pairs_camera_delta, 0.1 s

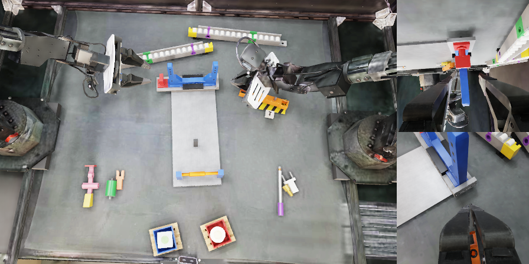R 99 -140 802, -67 -13 73, 44 -86 26, 0. L -138 -158 782, 79 14 60, -5 -96 28, 35. Camera 784, 1 -29 -96

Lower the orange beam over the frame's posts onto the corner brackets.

R: position x=+0 y=+0 z=+0 rotation rx=-0.1 ry=+0.0 rz=+0.1 | L: position x=-14 y=+0 z=-6 rotation rx=-0.1 ry=-0.4 rz=+0.5 grip=+1
